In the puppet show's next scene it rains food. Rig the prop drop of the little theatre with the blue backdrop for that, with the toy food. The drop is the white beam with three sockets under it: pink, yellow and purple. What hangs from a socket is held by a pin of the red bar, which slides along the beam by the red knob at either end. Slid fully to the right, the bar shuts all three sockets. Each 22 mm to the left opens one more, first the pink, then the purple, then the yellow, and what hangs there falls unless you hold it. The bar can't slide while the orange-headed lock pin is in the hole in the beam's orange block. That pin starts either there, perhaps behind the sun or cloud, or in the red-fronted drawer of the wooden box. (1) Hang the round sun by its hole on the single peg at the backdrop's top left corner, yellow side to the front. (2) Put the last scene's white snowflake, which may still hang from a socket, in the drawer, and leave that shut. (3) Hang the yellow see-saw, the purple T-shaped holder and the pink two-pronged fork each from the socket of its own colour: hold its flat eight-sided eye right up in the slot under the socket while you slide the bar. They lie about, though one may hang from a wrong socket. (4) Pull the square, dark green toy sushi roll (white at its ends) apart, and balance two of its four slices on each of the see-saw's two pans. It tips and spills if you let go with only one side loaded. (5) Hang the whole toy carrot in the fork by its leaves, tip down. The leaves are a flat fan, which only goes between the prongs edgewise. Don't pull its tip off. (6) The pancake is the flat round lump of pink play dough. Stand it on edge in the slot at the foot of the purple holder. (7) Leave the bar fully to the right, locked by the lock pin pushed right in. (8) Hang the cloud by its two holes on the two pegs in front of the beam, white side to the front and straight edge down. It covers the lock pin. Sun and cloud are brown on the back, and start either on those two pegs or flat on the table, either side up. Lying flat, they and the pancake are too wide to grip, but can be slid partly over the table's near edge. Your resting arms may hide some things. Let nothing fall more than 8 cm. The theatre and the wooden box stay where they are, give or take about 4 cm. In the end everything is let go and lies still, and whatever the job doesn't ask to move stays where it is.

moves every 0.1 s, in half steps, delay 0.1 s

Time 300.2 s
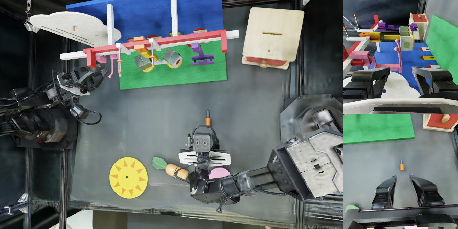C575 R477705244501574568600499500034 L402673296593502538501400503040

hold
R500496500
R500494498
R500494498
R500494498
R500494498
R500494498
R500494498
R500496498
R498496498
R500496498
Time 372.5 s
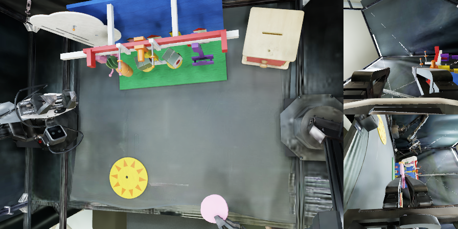C575 R485686185422503563500400504006 L398632269588453508456413477040

R488454584473492495495
R485462582475492495495
R485468578475492495495
R488484555485496497495
R488490555485496497495
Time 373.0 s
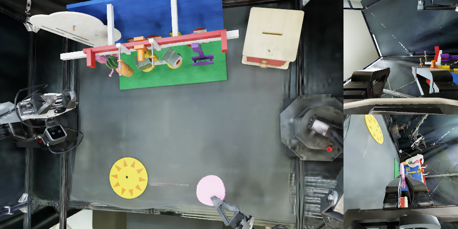C575 R483676200419516556497403524006 L398632269588453508456413477040

R486492564483494495495
R482486577478494494495
R485494558487496496495
R487500558487496496495
R486504564485494495495
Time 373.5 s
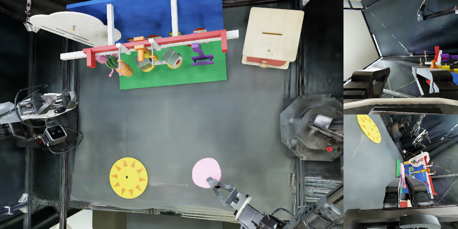C575 R481671213417526549494408538006 L398632269588453508456413477040

R481502581478496494495
R485508560487498494495
R487514560487498494495
R488518563484494493495
R487516580478496492495
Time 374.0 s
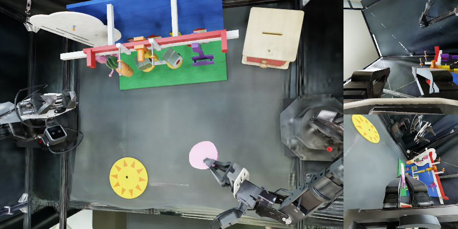C575 R479669227415534541491415552006 L398632269588453508456413477040

R489518559486498492495
R493522556485498495495
R495524560480496494495
R494524576477498494495
R499524582473500497495
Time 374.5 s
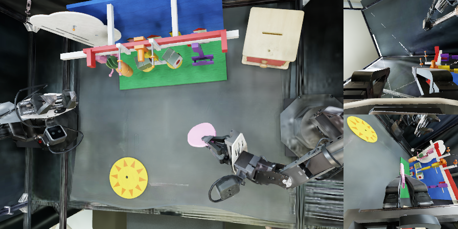C575 R479668242414540532490426566006 L398632269588453508456413477040

R505526578471498499495
R508526572473498499495
R509524566475498499495
R511522557477498498495
R513520555476496501495
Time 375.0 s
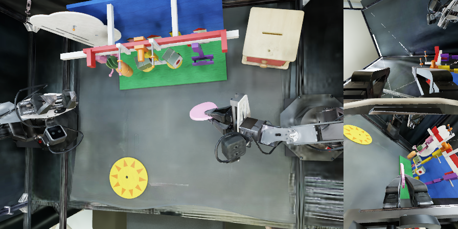C575 R481668259411540522493441581006 L398632269588453508456413477040

R513520557476498501495
R515524558474498501495
R517524556470500504495
R518524560468500504495
R518526560466500504495
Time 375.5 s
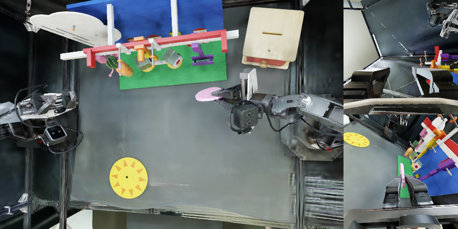C575 R486669272408537515495452588006 L398632269588453508456413477040

R523518567465498509495
R528510572464498513495
R527500576465500517495
R533496577464500523495
R539496574463498528495
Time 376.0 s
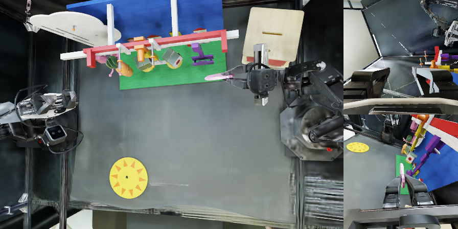C575 R492670284406533508497469595006 L398632269588453508456413477040

R532498559470500522495
R533496557468500526495
R532496551469496530495
R529496547474500525495
R524498540476498525495
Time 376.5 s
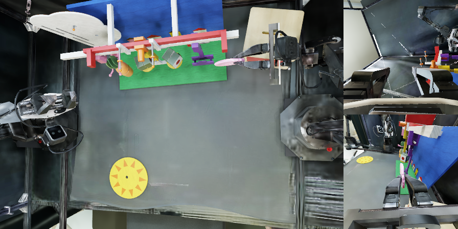C575 R500669294402518500498488599006 L398632269588453508456413477040

R519498537475494527495
R502502532476494525495
R488504525483498519495
R483504518489500514495
R482504514492500510495
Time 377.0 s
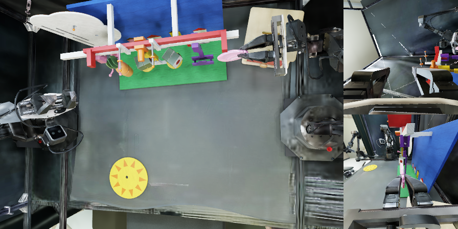C575 R502669298400504494494499600006 L398632269588453508456413477040

R484504513493502505495
R484506513495502505495
R484506513495502505495
R489506514495504505495
R492500514497504505495
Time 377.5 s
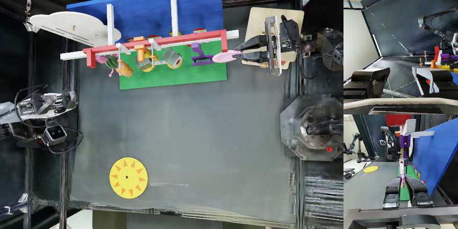C575 R498670298400503493493500600006 L398632269588453508456413477040

R496496513499504504495
R498496513
R500500512
R498502513497502505495
R498502513495502505495
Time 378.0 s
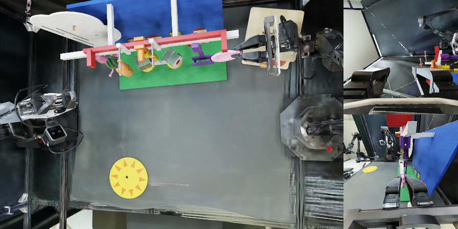C575 R498669298400503494494499600006 L398632269588453508456413477040

R498502513495502505495
R498502513495502505495
R498502513495502505495
R498502513495502505495
R498502513495502505495
R500502510
R501500504
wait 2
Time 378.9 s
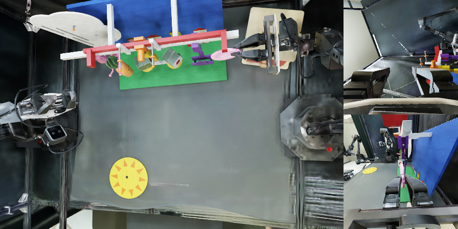C575 R498669300400501494494501600006 L398632269588453508456413477040

hold
R494498499502504500495
R489498496502506500495
R480500494502506500495
R476502490502506500495
R474504493
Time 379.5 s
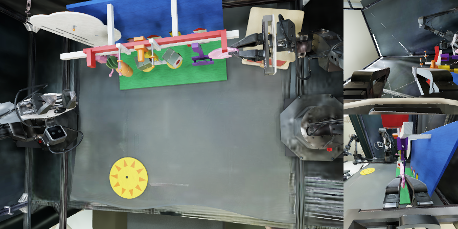C575 R495669300400500498498498600006 L398632269588453508456413477040

R475504495
R477504496
R479504498
R487502498
R494502499
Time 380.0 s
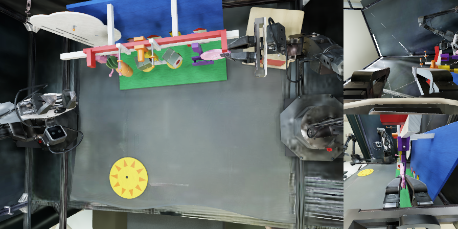C575 R490669299400500499499498600006 L398632269588453508456413477040

R496502509
R494504513
R495502517
R495502517
R496502509
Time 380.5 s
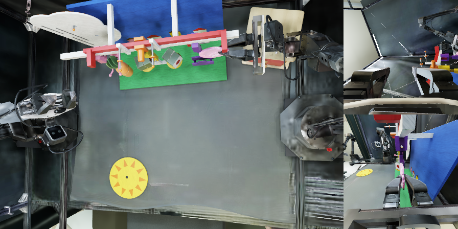C575 R489669301400500499499498600006 L398632269588453508456413477040

R499502504
R494506501
R489512498
R485514497
R483516497
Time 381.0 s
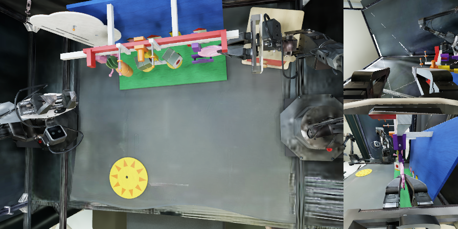C575 R488670302400500499499498600006 L398632269588453508456413477040

R481516496
R479518496
R479518496
R479518496
R481516496
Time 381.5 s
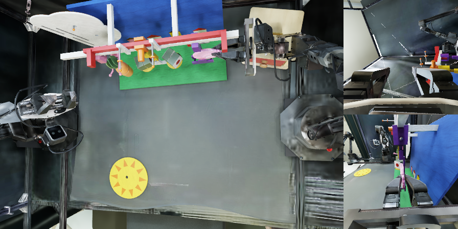C575 R484674301400500499499498600006 L398632269588453508456413477040

R481514498
R487510496
R489510498
R493510495
R495510497
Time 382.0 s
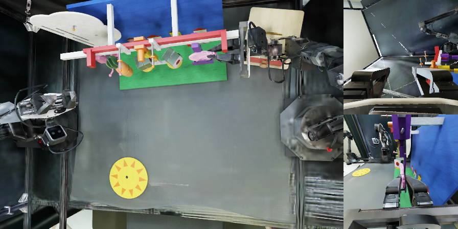C575 R481676301400500499499499600006 L398632269588453508456413477040

R497510494
R499512494
R499510494
R501508494
R501506494
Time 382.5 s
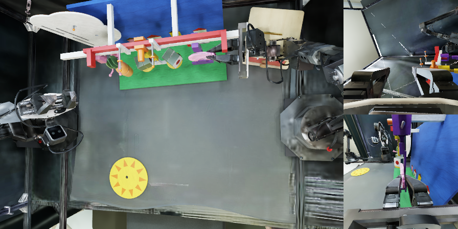C575 R480678301400500500500498600006 L398632269588453508456413477040

R501506494
R500504492
R500504492
R500504492
R503504493
R503504493
R501504494
R501504494
R501504494
R501504494
R501504494
R501504494
R501504496
R501504496
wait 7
R500502500500498500519 L502494508494498503500
R500502500500498500519 L505484515489498504500
